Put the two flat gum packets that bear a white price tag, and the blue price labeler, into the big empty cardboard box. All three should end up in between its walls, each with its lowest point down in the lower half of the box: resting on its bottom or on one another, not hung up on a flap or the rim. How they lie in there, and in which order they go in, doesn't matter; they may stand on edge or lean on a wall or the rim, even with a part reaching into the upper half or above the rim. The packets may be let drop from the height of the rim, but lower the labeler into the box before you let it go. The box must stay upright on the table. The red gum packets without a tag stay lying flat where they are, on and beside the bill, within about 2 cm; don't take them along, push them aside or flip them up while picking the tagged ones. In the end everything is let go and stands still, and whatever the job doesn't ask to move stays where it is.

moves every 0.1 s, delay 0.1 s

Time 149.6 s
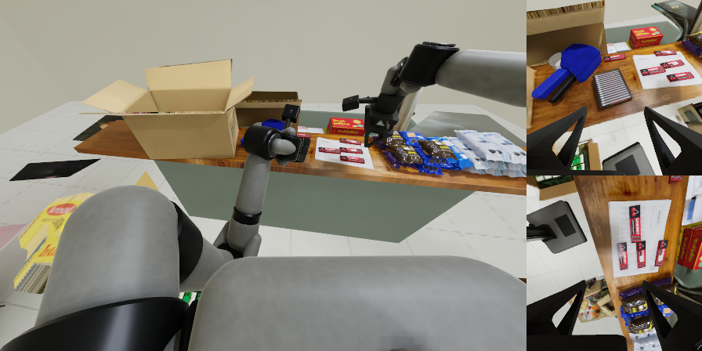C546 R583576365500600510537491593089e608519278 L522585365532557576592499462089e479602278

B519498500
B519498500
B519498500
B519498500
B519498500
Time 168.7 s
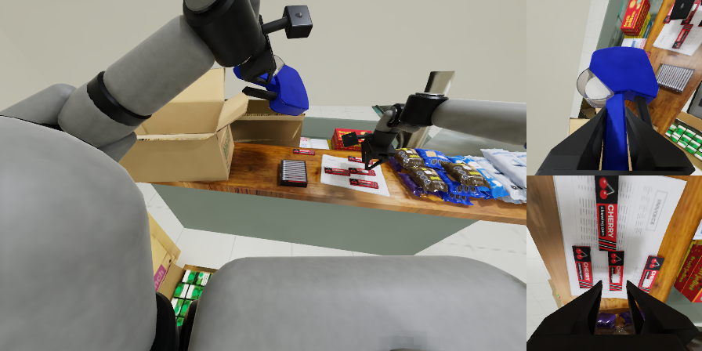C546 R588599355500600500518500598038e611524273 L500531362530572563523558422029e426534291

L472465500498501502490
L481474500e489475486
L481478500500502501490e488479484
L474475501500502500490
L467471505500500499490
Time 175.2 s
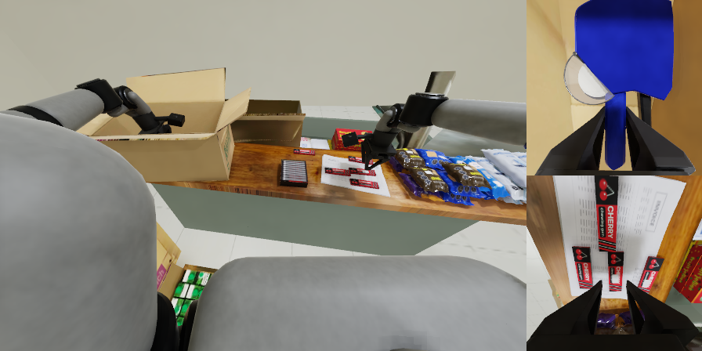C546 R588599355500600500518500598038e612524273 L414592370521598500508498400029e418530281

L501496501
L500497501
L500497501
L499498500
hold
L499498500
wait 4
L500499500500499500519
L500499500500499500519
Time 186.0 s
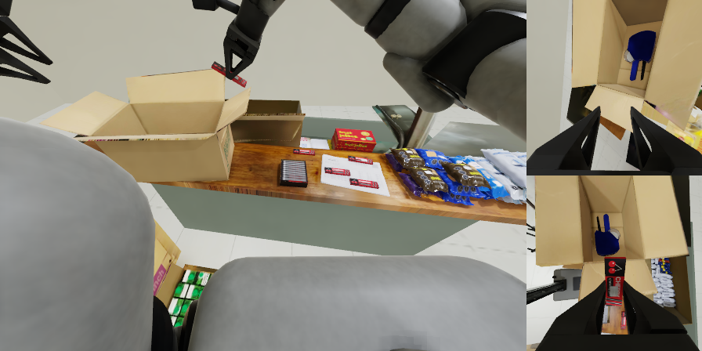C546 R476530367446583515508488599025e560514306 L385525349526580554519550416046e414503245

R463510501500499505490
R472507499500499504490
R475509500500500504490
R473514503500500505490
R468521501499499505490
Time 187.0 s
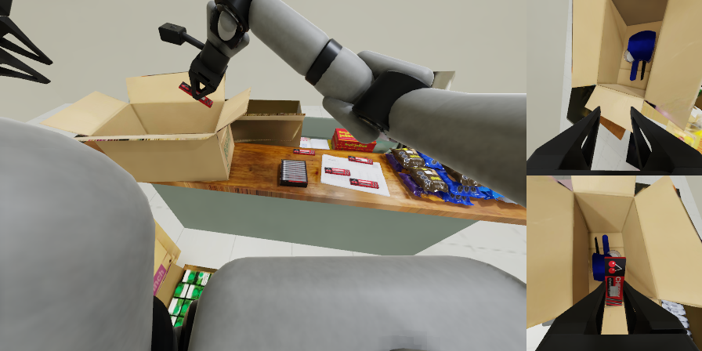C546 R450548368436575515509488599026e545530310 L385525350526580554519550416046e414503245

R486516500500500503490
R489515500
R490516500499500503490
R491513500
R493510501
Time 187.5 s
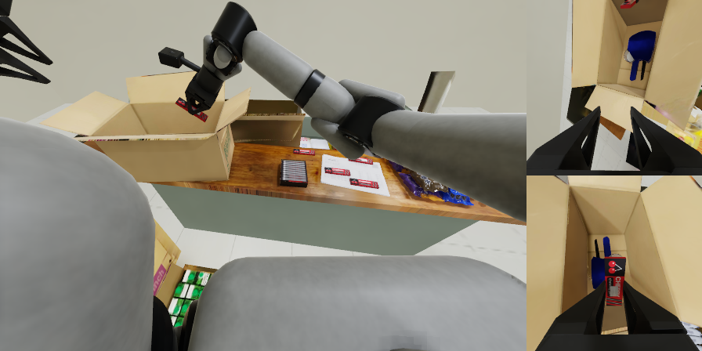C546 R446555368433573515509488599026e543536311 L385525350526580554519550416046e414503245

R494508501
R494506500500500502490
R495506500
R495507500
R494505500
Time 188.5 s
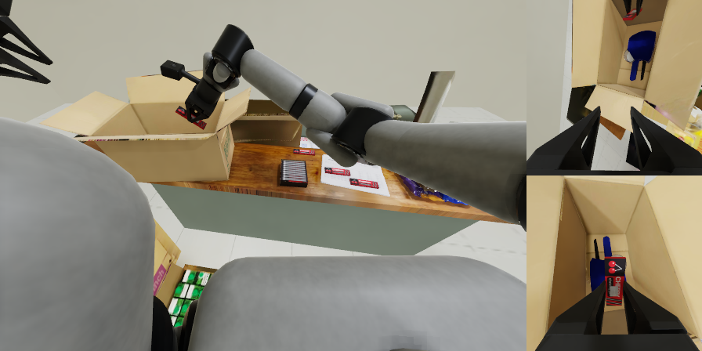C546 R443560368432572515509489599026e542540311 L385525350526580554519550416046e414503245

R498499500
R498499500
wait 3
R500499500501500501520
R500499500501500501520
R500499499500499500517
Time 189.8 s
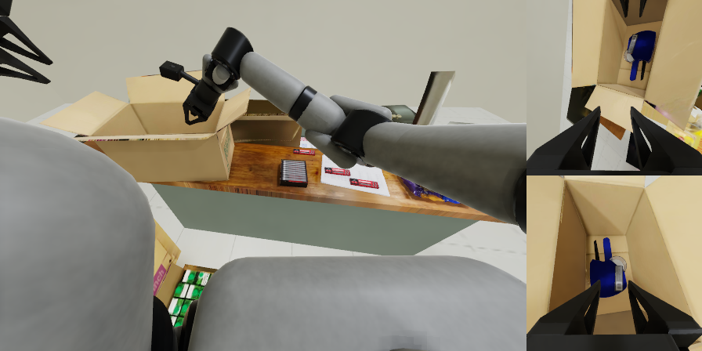C546 R443561368431571515509488599043e543539311 L385525350526580554519550416046e414503245

R536467507498502495500
R547457511499503495500
R546457509499503495500
R548464506498503494500
R550464507498503494500
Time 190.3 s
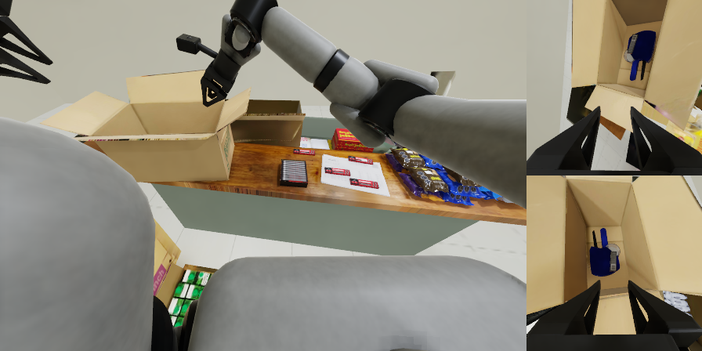C546 R466544372440579514511491599043e553526310 L385525350526580554519550416046e414503245

R545472506498503496495
R539478505499503497495
R536484503498502496500
R523488501499501497500
R524491502500501497500
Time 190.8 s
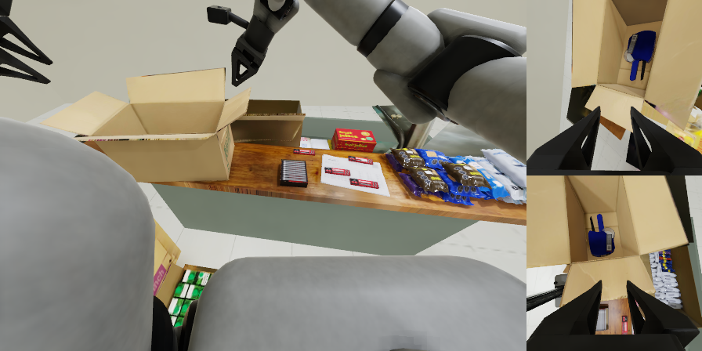C546 R483535374446583514514493599038e563517306 L385525350526580554519550416046e414503245

R530496501498501497500
R539496503498502496500
R526495502500502497500
R522501500500501497500
R526507499499500496500
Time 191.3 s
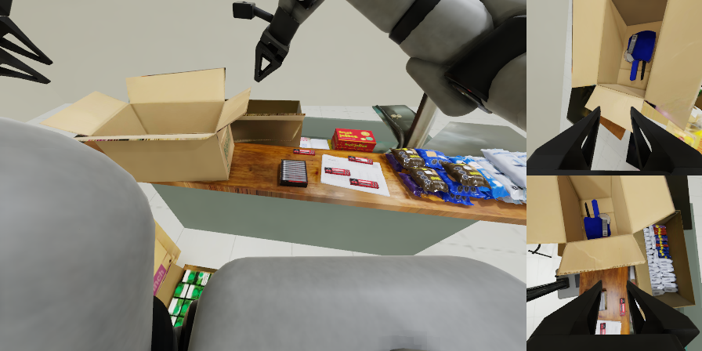C546 R496535375451586514516494599038e570513304 L385525350526580554519550416046e414503245

R536510501498501496500
R526506503498502498500
R522508501498501497500
R525515499498500496500
R534518501498502496500
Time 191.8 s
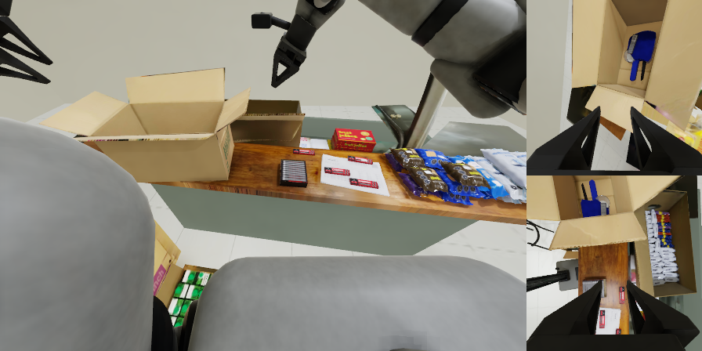C546 R509540375457589512516495599038e577513301 L385525349526580554519550416046e414503245

R524511502498502498500e512495492
R521514500498501497500e509494492
R525515501499501496500
R532514503500502496500
R522511502500502497500
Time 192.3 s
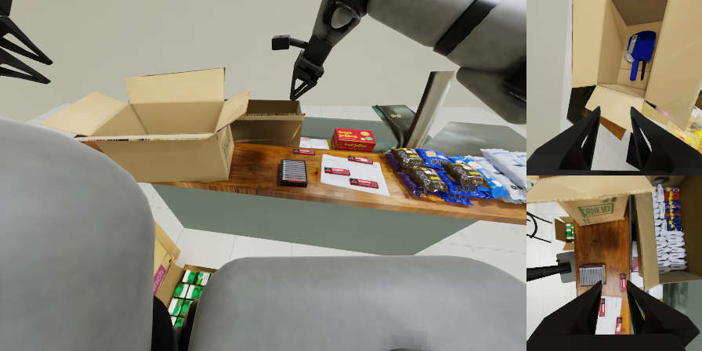C546 R525549376463592510519497598038e584513297 L385525350526580554519550416046e414503245

R520515500499501497500
R524519500499501496500
R531522500498502496500
R523515501499502497500
R521515500499501497500
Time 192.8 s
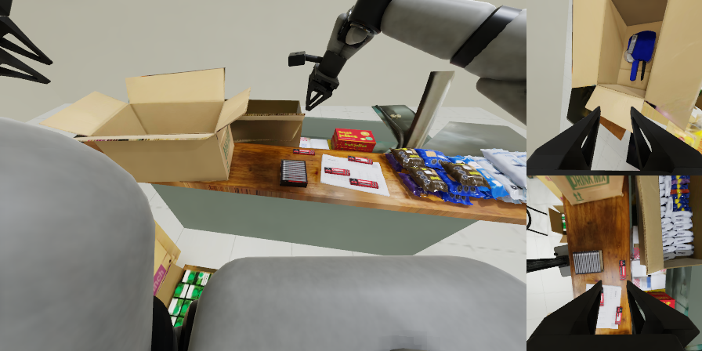C546 R536557376469595508522498598038e588514294 L385525350526580554519550416046e414503245

R523517500499500496500e507498493
R530523499498502496500e509499492
R523513501499503497500
R521511501500502498500
R525517500499501497500
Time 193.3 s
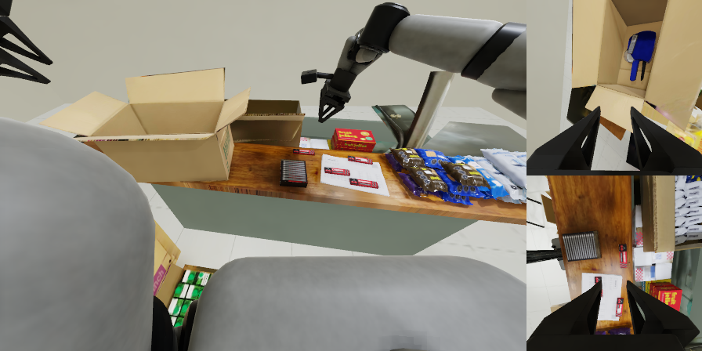C546 R546565376475596507522499598038e592515292 L385525350526580554519550416046e414503245

R532522499499502496500
R522518499499501497500
R521516499499501497500
R525518499499501496500
R532523498499503496500
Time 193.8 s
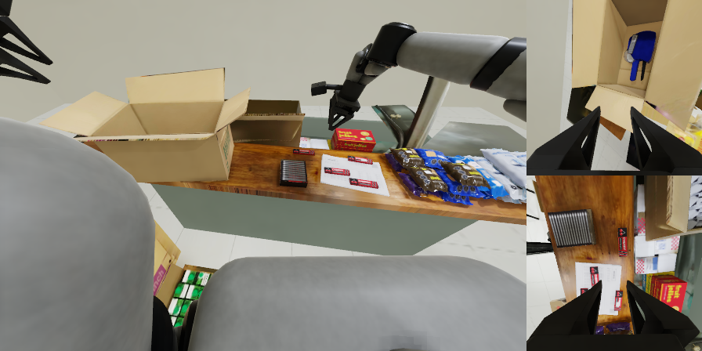C546 R558574375481598505523499597038e595516290 L385525349526580554519550416046e414503245

R524517499499503497500
R522516499499502497500
R524518499499501496500
R531523497499502496500
R524517498499502497500
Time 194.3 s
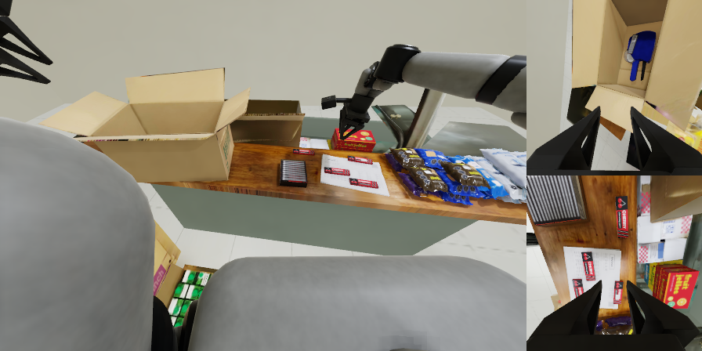C546 R571583374488599504526500597038e598519288 L385525350526580554519550416046e414503245

R523516498499502497500
R525518498499501496500
R530522496499502496500
R523518496499502497500
R518513498
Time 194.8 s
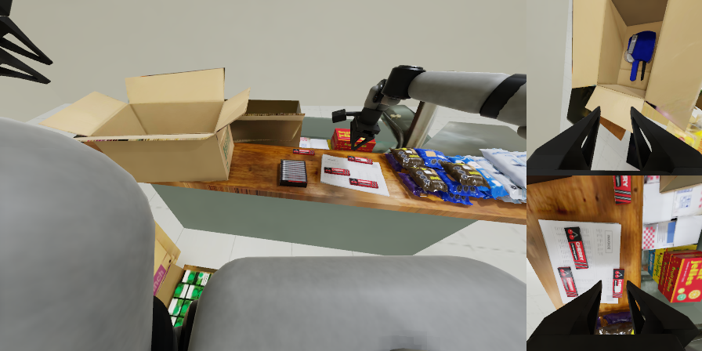C546 R583592372494600502528500596038e600521286 L385525350526580554519550416046e414503245

R515511499500501498500
R517511498500502497500
R515509498
R511508499
R509507500500501499500
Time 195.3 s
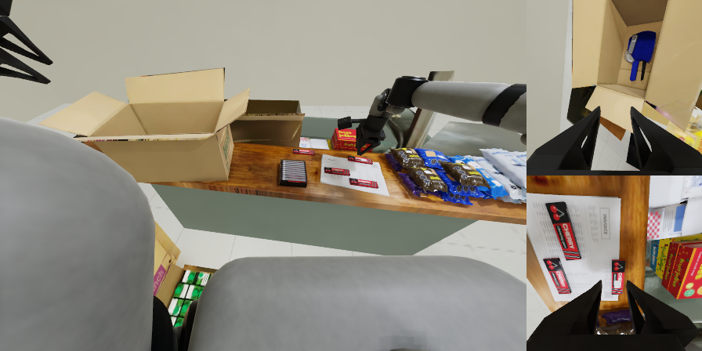C546 R588596372496600501528500596038e601523286 L385525350526580554519550416046e414503245

R508505500
R507505500500500499500
R507505500
R508506499500501499500
R506504499
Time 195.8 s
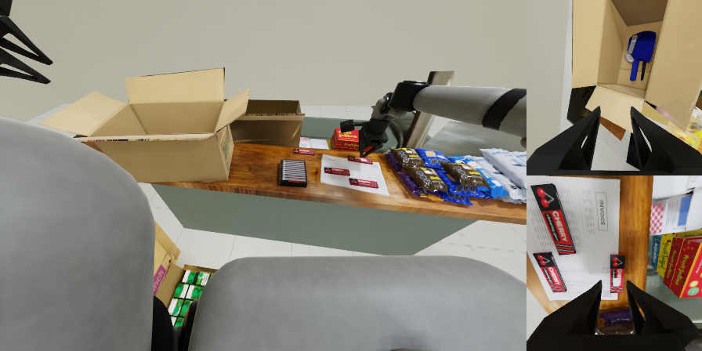C546 R591599372498600501529500596038e602524286 L385525350526580554519550416046e414503245

R503502500
R502501500
R502501500
hold
R502501500
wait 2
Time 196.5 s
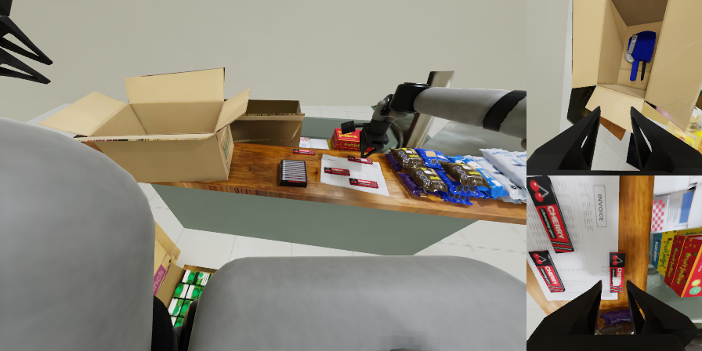C546 R592599371498600501529499596038e602524285 L385525350526580554519550416046e414503245

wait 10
R500502501
R501504502500501499500
R500505502
R497505503
R496506503
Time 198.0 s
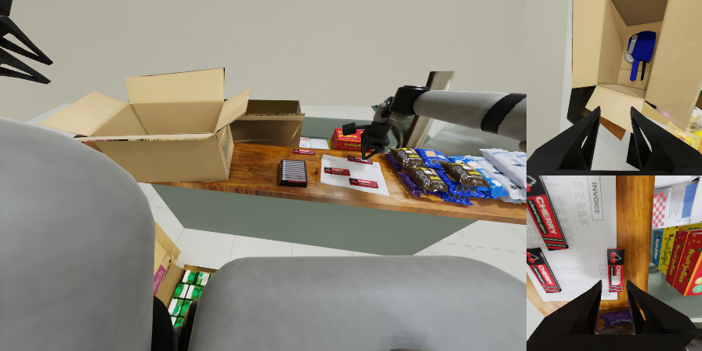C546 R594602372499600501531499595038e602525286 L385525350526580554519550416046e414503245

R496505503
R496505502
R495505503
R496504502
R495504502
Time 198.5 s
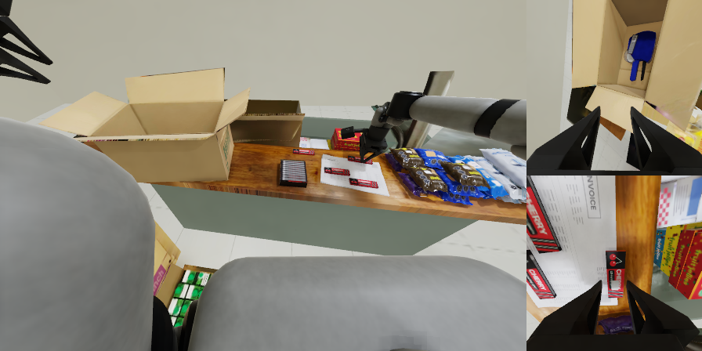C546 R595605372500600501531500595038e602527287 L385525350526580554519550416046e414503245

R495504502
R495503502
R496504502
R496505503
R495504502
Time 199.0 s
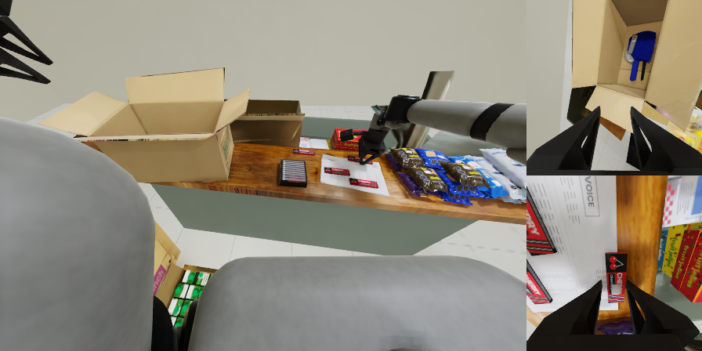C546 R595607372500600501531500595038e602528287 L385525350526580554519550416046e414503245

R500500500500500500500
R500500500
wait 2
R499498501
R499496501
R499497500
R499497500
R499497500500500500462
R498496501500500500462
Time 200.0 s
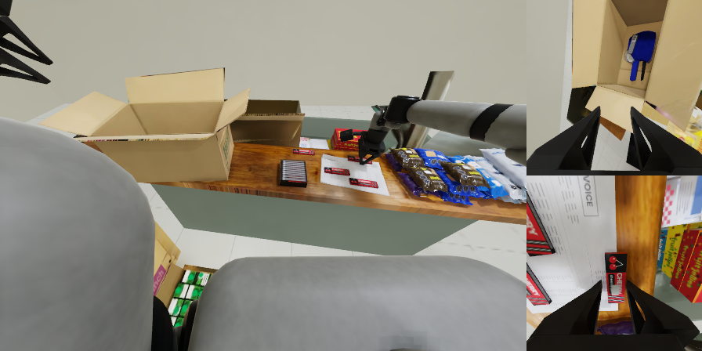C546 R595607372500600501531499595026e602528287 L385525350526580554519550416046e414503245

R498497501500500500475
R498497501500499500475
R498497501500499500475
R499497501
R499498501
R499498500
R499498500
hold
R497485499
R494470498
R480460502502499502490
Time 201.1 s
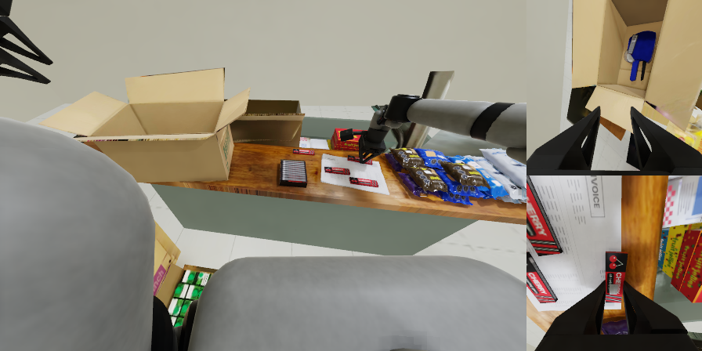C546 R593604371500600499530501595026e601526287 L385525350526580554519550416046e414503245

R470458506503499504490
R458462506502498506490
R453463508503498507490
R447463508503496507490
R448463507503496506490
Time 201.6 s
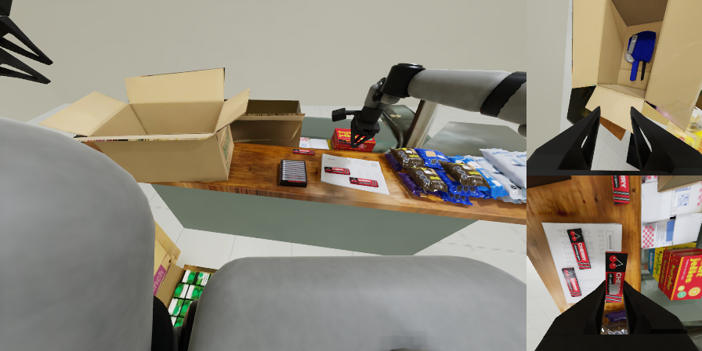C546 R575586374491600503528499596026e599519287 L385525350526580554519550416046e414503245

R449463506503497506490
R449463505503497507490
R449463504503497507490
R449464503503497506490
R448464502503497506490
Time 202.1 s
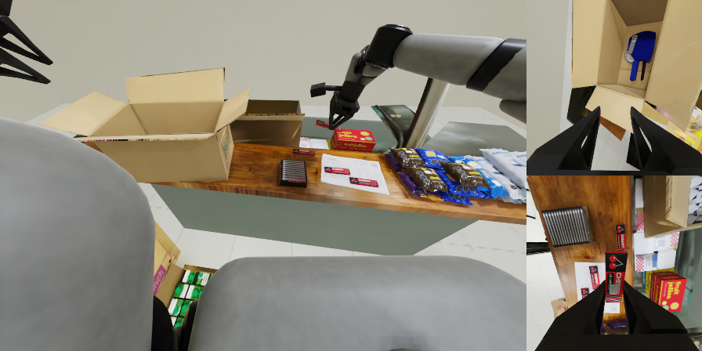C546 R551569376481598507525498597026e592515291 L385525350526580554519550416046e414503245

R447463501503496507490
R448463500503496507490
R449464499503497506490
R449465498503497506490
R449465498503497507490
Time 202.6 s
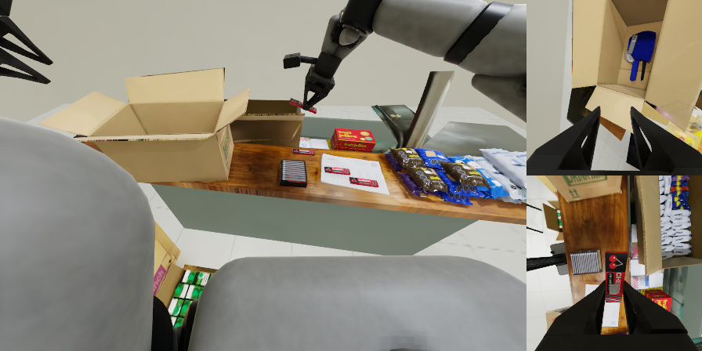C546 R524551376468594511519495598026e582511297 L385525350526580554519550416046e414503245

R449466497503497507490
R449467497503497507490
R454472497503498506490
R461477497503498505490
R466480497502499504490
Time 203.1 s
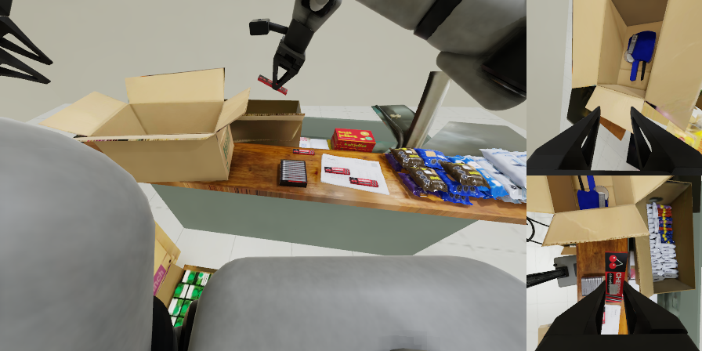C546 R504539375459590513516493598026e573509300 L385525350526580554519550416046e414503245

R479486499501500503490
R476487498502499503490
R470486498503499504490
R462484496503498505490
R473488496501498503490
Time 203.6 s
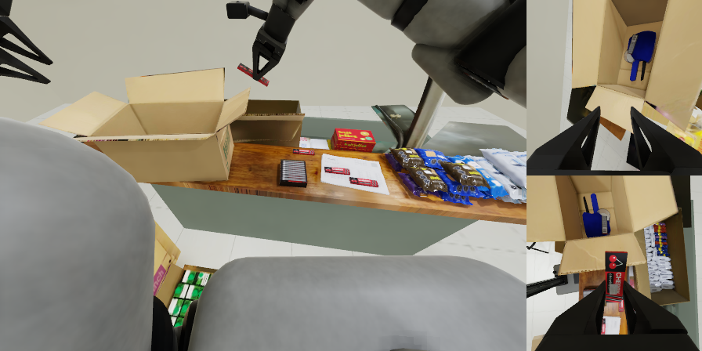C546 R490533374453587515515491598026e565509303 L385525350526580554519550416046e414503245

R475493497501499503490
R470495498502499504490
R461495496502498505490
R473499496500499504490
R476505498500499504490
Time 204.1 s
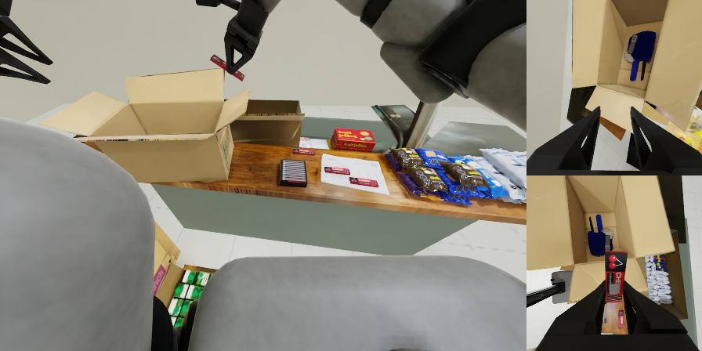C546 R475530372447584516512489599026e556510305 L385525349526580554519550416046e414503245

R473509500501500504490
R463513496501498505490
R474507495500498504490
R478510497500499504490
R476515499501500504490
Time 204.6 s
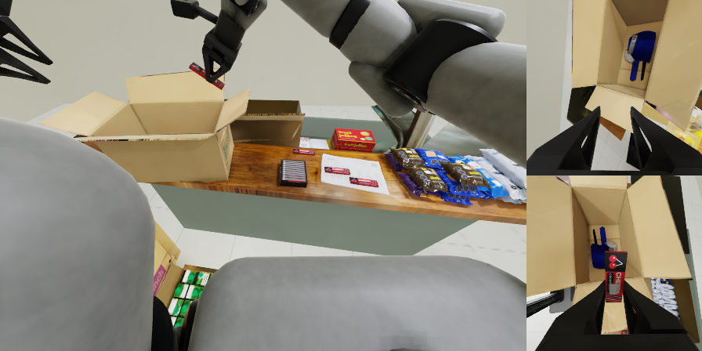C546 R462535371441579517511488599026e549517308 L385525349526580554519550416046e414503245

R468523496500498504490
R478515496500498503490
R482518497501499503490
R481523499501500504490
R477527496500498504490
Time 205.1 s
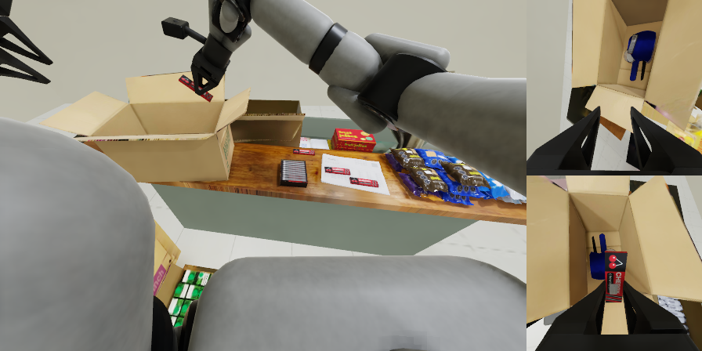C546 R453544371437576516511488599026e545524309 L385525350526580554519550416046e414503245

R482519495500498503490
R488514497
R491515499501500502490
R491515498
R492513497500499502490
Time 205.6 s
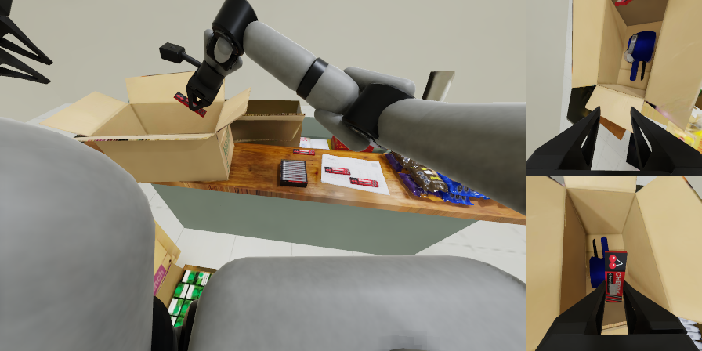C546 R447554369434574515510489599026e543532310 L385525350526580554519550416046e414503245

R492508498
R493506498
R494505498501499502490
R495506499
R497507500
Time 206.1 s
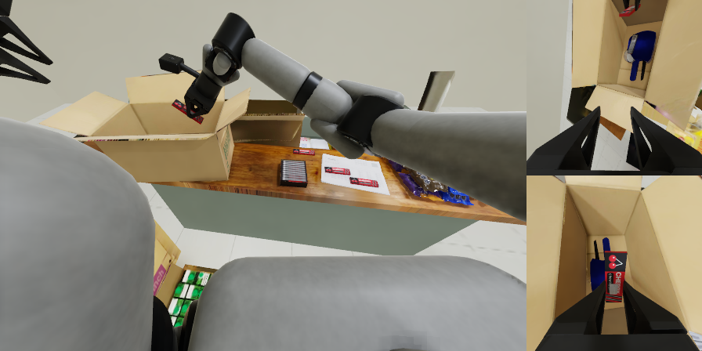C546 R444558369432572514509489599026e543535311 L385525350526580554519550416046e414503245

R496506500
R496503500
R497501499
hold
hold
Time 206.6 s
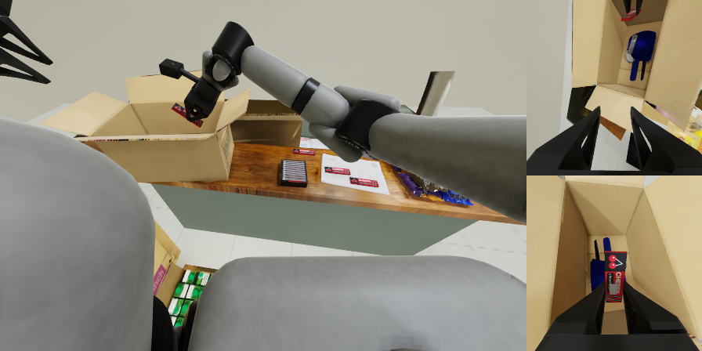C546 R443559368432572514509489599026e542537311 L385525350526580554519550416046e414503245

hold
hold
hold
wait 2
R500499500500500500520
R500499500500500500520
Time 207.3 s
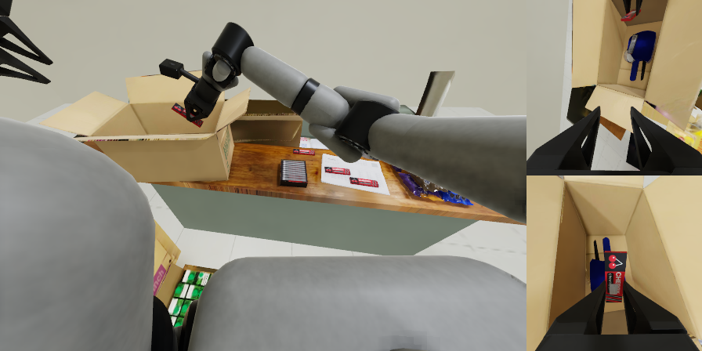C546 R443560368432572515509488599034e542537311 L385525350526580554519550416046e414503245

R500499500500500500517
hold
hold
hold
hold
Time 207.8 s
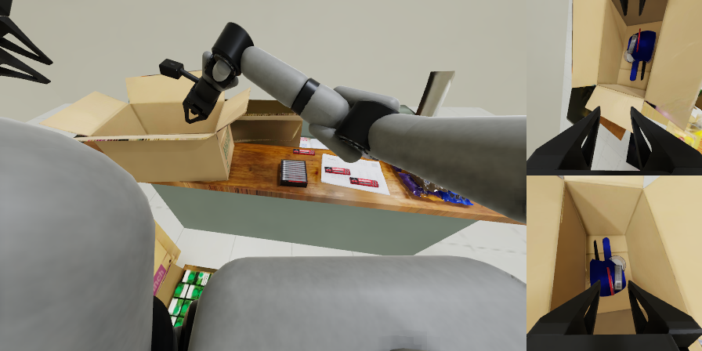C546 R443560368432572515509488599043e543536311 L385525350526580554519550416046e414503245

R507480499
R515460497
R524448497
R528449496502501499500
R534459493502501497500
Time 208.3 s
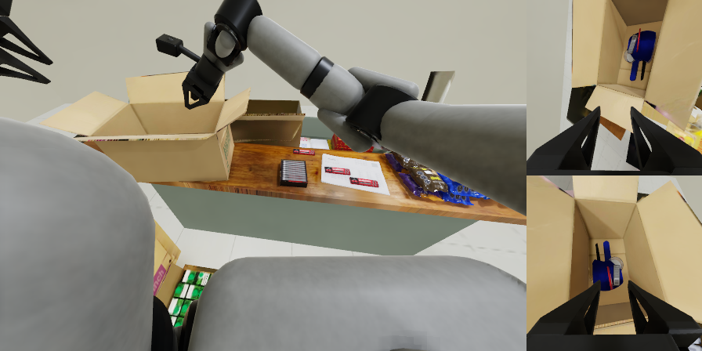C546 R450544366432572515509487599043e548530310 L385525350526580554519550416046e414503245

R538461492503502496500
R542463491503503495495
R544465490504503495495
R544467489504502495500
R545467489503503495500
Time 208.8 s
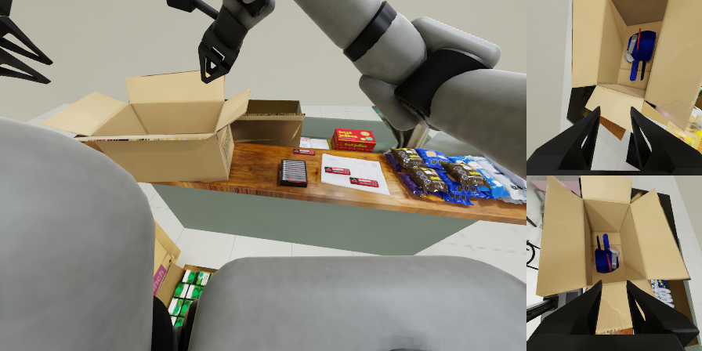C546 R468528361438575521510481598038e560520308 L385525350526580554519550416046e414503246

R529478494502502497500
R512489499
R502498498
R501500497
R501499498
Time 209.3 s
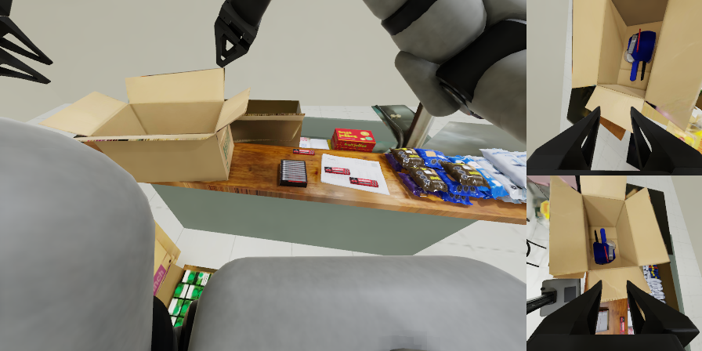C546 R475522360440576524512478597038e566515306 L385525350526580554519550416046e414503245

R501499498
hold
hold
hold
hold
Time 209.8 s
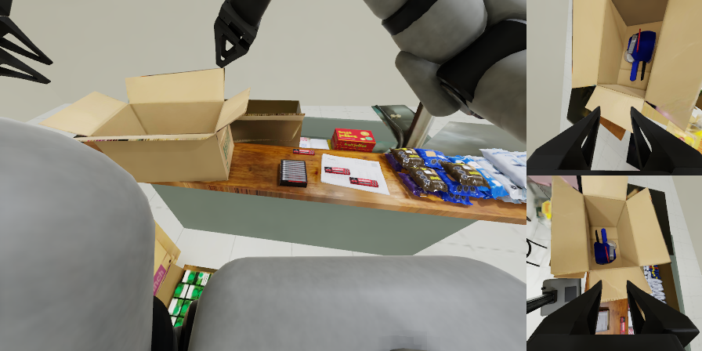C546 R475522359440576524511479597038e566515306 L385525350526580554519550416046e414503245

hold
hold
hold
hold
hold
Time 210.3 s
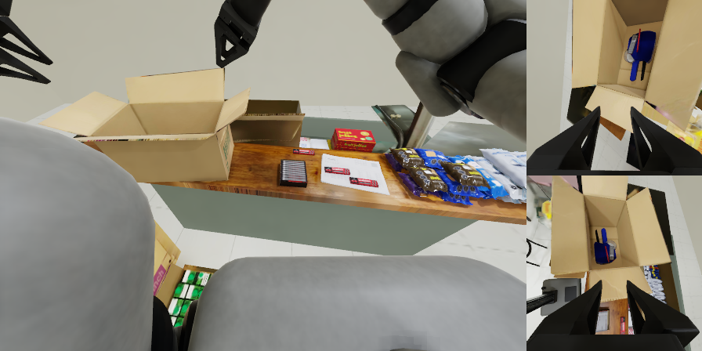C546 R476522359440576524511479597038e566515306 L385525350526580554519550416046e414503245

hold
hold
hold
hold
hold
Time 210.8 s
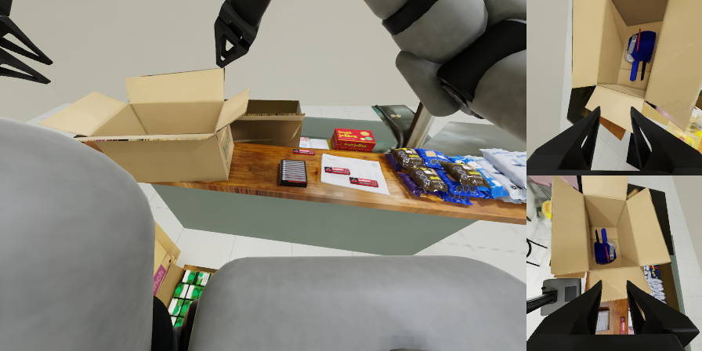C546 R476522359440576524511479597038e566515306 L385525350526580554519550416046e414503245

done
